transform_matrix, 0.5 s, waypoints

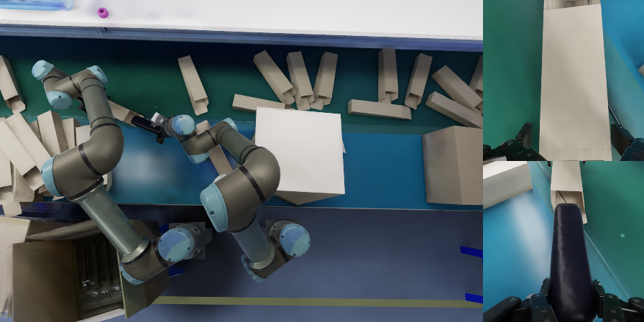R 501 332 72, 27 51 -82, 88 -47 -1, 47. L 662 636 21, -2 -30 -95, -88 46 -12, 88. Camera 61 3 1194, 25 -3 -97, -4 -100 3
right matrix: 0.386 0.883 0.266 0.501 0.721 -0.469 0.510 0.332 0.575 -0.005 -0.818 0.072; gripper: 0.047
left matrix: -0.471 -0.882 -0.022 0.662 -0.839 0.456 -0.296 0.636 0.271 -0.121 -0.955 0.021; gripper: 0.088

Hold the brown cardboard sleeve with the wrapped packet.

right matrix: 0.386 0.883 0.265 0.502 0.721 -0.469 0.510 0.334 0.575 -0.006 -0.818 0.071; gripper: 0.032
left matrix: -0.471 -0.882 -0.022 0.662 -0.839 0.456 -0.296 0.636 0.271 -0.121 -0.955 0.018; gripper: 0.070
